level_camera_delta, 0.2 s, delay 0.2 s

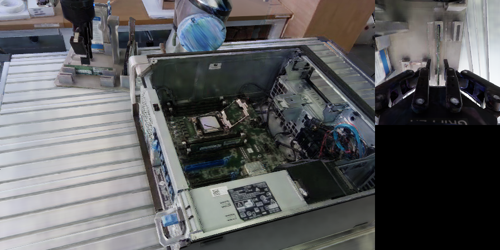R -224 451 657, 0 100 0, 4 0 -100, 24. Camera 520, 9 72 69, 99 -12 0

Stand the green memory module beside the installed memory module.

R500504500500500500501
